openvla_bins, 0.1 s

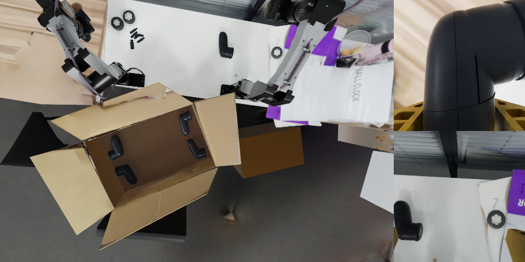R 323 -443 616, -1 -57 82, 99 10 8, 94. L -526 -463 765, -25 -37 90, 86 -52 2, 47. Camera 942, 6 14 -99

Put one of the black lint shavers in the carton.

128 128 128 128 128 128 255 138 129 124 122 127 137 8
